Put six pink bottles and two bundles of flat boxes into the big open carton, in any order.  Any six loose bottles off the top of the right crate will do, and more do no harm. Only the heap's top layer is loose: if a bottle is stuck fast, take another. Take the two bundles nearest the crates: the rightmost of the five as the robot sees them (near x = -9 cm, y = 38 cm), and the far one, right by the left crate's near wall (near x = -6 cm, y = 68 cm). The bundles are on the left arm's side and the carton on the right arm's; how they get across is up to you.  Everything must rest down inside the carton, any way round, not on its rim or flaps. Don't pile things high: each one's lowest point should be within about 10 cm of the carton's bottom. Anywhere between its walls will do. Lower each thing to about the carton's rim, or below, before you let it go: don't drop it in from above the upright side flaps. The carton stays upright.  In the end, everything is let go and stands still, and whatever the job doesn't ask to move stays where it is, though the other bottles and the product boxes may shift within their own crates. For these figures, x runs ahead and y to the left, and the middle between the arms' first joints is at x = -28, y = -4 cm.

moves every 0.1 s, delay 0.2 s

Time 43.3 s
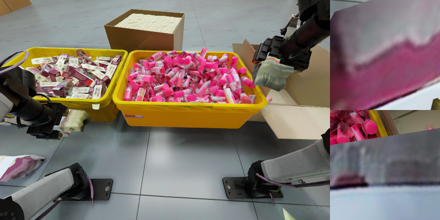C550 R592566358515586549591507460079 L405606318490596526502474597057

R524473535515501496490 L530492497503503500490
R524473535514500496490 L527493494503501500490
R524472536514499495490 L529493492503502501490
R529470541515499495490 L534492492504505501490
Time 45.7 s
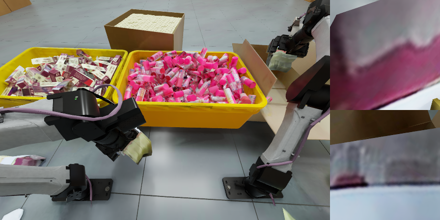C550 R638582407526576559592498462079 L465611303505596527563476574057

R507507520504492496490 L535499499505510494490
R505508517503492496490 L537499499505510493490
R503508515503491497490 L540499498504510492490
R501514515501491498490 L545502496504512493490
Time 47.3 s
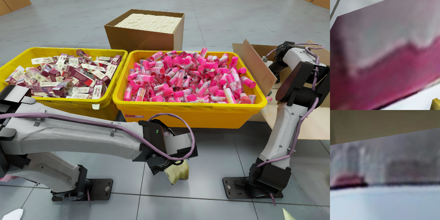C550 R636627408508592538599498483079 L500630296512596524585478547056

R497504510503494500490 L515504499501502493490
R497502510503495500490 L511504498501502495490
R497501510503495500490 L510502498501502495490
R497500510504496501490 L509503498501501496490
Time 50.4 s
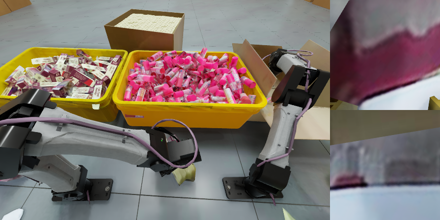C550 R634635410503593536600500492079 L507635296521594527584468545056

R503433477501506500515 L487460490499501500532
R505423467502512499500 L489444495501499497500
R505430459500515500500 L492441502502501495500
R507440458500517500500 L492447506503503496500
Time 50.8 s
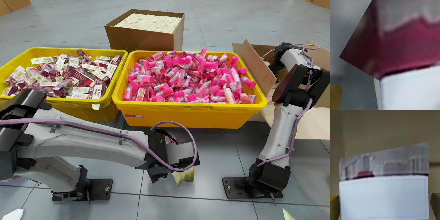C550 R634625409503593537600500491094 L503634292516596523587475543093

R508454461499517501500 L488457509504505499500
R506475467496514502500 L490466508504506500500
R506477469496513502500 L492468511504506499500
R506473467497514501500 L493468514504507498500
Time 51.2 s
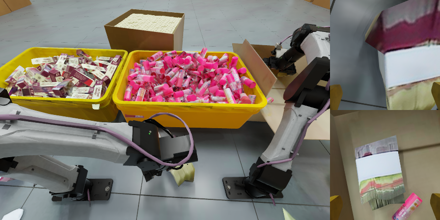C550 R635604400509591541598500478094 L499623291516596522589476540093

R507460465499515500500 L493468516504508498500
R506457470501513499500 L496469514504507497500
R503454468502514498500 L495469514505508497500
R500458465501514499500 L493468515505508497500
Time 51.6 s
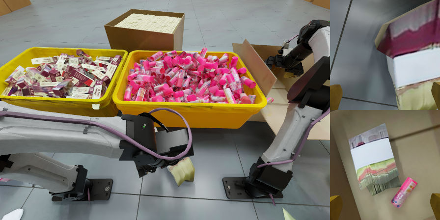C550 R637599393512592537595501468094 L495621292513597521592481533093

R498459461500515500500 L491467518505509498500
R499470467499513500500 L494469516505507496500
R496472466498513501500 L493469516504508497500
R491472464497513501500 L490469517504509498500
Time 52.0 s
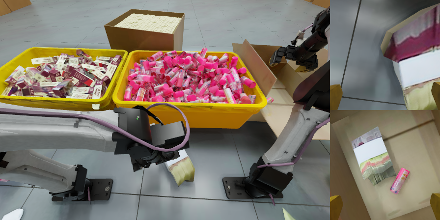C550 R636586387516591539591502459094 L491618295511597520595484526093

R489473464497512501500 L489469517504508498500
R483472461498512500500 L487468518505508498500
R477473459498512500500 L484468519505509498500
R471476457497512501500 L481468521505509499500
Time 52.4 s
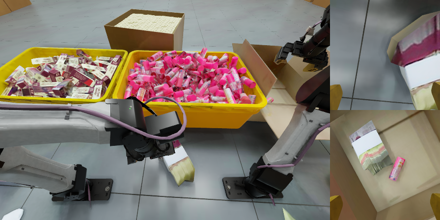C550 R634579378519591536586502449094 L487615297509598518598488517093

R477484467497510501500 L486470518505508498500
R476492469496509501500 L486471516505509498500
R474498468495508501500 L485472517504510499500
R468499465495508501500 L481471519504510499500
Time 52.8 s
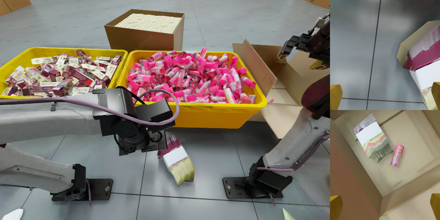C550 R626571370521591536583503444094 L482612301506598517599492511093

R465496465497506500500 L480471520504510499500
R465495465498505499500 L480472519505512499500
R466498467498504499500 L480473518505512499500
R466503470498503499500 L479473519504512500500
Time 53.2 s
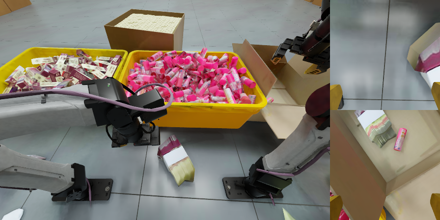C550 R615571362520593532581503442094 L476609305504599515600496502093

R466506471497502499500 L478473520504512500500
R468507472498501499500 L477473520504511500500
R469507473498500498500 L479475518504510499500
R469508472499499498500 L481476516505509498500
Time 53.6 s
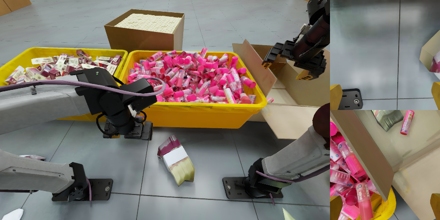C550 R600571352518593531583503445094 L468607309501599512600500492093

R470508473499498497500 L483476515505508498500
R470509473499497497500 L489478512506506497500
R471510474500496497500 L494479510507504496500
R472512474499496497500 L498480508507503496500
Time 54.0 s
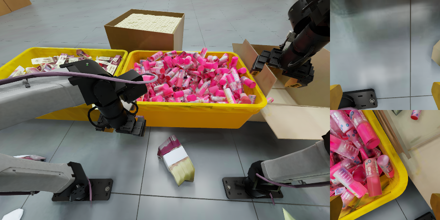C550 R589573345515594531587502451094 L463605312499600509599502486093

R473513474500494497500 L498481508508501496500
R474513474500493497500 L499481508508500495500
R475514474500492496500 L499481509508499495500
R475514475501492496500 L499483508507499496500
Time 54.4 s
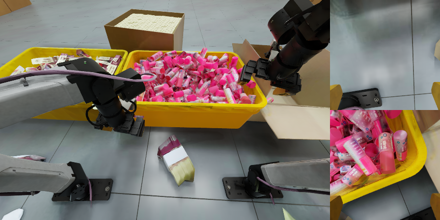C550 R575577336511594533593502463094 L462604312500600509598502482093

R475515475501491496500 L499489506505499498500
R476516476501491496500 L498497503
R477516476502491496500 L498501502
R477517477502490497500 L499501501
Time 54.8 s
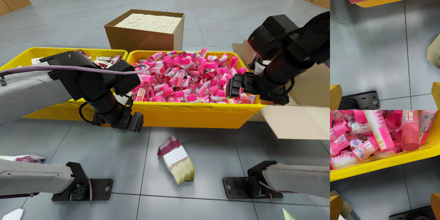C550 R563581328506594534598501480094 L462600314504599515598499483093

R478518477503489497500
R478518478503489497500
R478519478504489497500
R477520479504489497500
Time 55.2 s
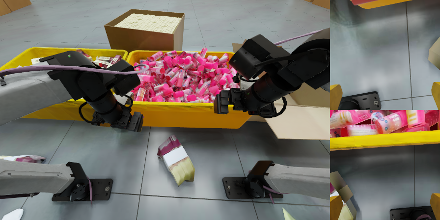C550 R552587318500594535600500499094 L462600314503599516599500483093

R479519481504490497500
R479519482505491498500
R479519483506491499500
R479521482506491499500
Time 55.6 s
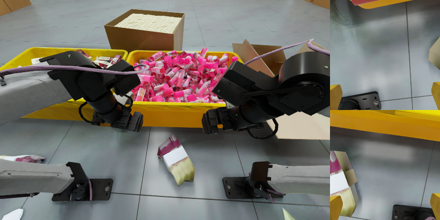C550 R542593310494593535598499518094 L462600314503599516599500483093

R478520483506492500500
R476521483506493500500
R476522484506494500500
R475523483506495500500
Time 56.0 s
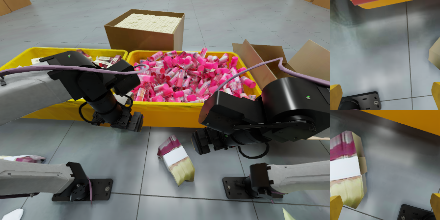C550 R534598302488593536595499532094 L462600314503599516599500483093

R475523484506496500500
R476521486506497501500
R484516493506500501500
R488513496506501501500
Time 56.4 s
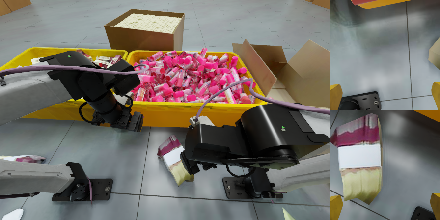C550 R525605293484592535590499544094 L462600314503599516599500483093

R490511497506502501500
R491512497506501499500
R494512498505502499500
R497511501505502499500
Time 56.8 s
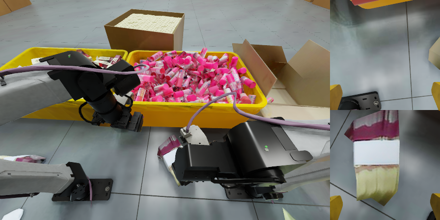C550 R519609288480591536588501547094 L462600314503599516599500483093

R499509502505502499500
R500509502506502498500
R500509502506502497500
R500509503506502497500
